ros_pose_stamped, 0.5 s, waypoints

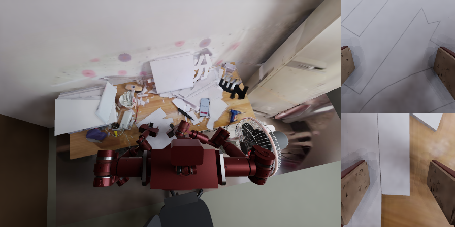R 284 42 26, 31 15 -94, 56 -82 5, 51. L 309 210 21, 52 -20 -83, -35 -94 1, 74. Camera 35 49 1277, 29 1 -96, -1 -100 -1
right_pose: {position: {x: 0.2840, y: 0.0424, z: 0.0256}, orientation: {x: -0.939, y: -0.295, z: -0.174, w: 0.026}}
right_gripper: {position: 0.0507}
left_pose: {position: {x: 0.3087, y: 0.2105, z: 0.0211}, orientation: {x: 0.941, y: -0.169, z: 0.287, w: 0.055}}
left_gripper: {position: 0.0740}

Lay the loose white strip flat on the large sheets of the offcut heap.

right_pose: {position: {x: 0.2836, y: 0.0423, z: 0.0236}, orientation: {x: -0.940, y: -0.293, z: -0.173, w: 0.027}}
right_gripper: {position: 0.0498}
left_pose: {position: {x: 0.3076, y: 0.2104, z: 0.0191}, orientation: {x: 0.941, y: -0.168, z: 0.289, w: 0.050}}
